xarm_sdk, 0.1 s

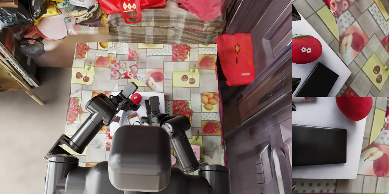R 363 -47 58, 42 9 -90, 21 -98 0, 107. L 433 74 107, 43 -37 -82, -66 -75 0, 93. Camera 24 -21 1380, 32 2 -95, 7 -100 0
right.set_servo_cartesian([362.6, -47.2, 58.1, 179.8, -25.2, 12.4])
right.set_gripper_position(850)
left.set_servo_cartesian([432.8, 74.2, 106.7, -179.8, -35.0, -41.1])
left.set_gripper_position(736)

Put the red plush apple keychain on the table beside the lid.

right.set_servo_cartesian([362.4, -46.9, 58.1, 179.7, -25.2, 12.5])
left.set_servo_cartesian([436.0, 71.6, 99.9, -179.9, -35.2, -41.1])
left.set_gripper_position(734)
